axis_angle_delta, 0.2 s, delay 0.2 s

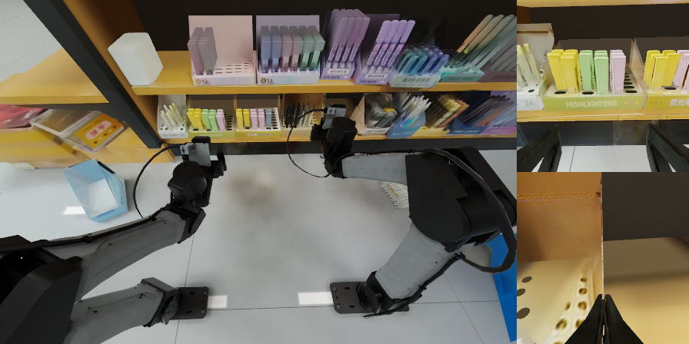R 552 -227 50, 98 -11 -14, -11 -99 1, 2. L 402 182 72, 100 1 -8, 0 -100 -1, 70. Camera 51 35 468, 55 -2 -84, -3 -100 0

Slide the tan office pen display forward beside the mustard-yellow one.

right position: -0.2 0.2 0.1; rotation: -0.40 0.43 0.81 0.7; gripper: 0.0
left position: 0.0 0.0 0.0; rotation: 0.35 0.01 0.94 0.1; gripper: 7.0
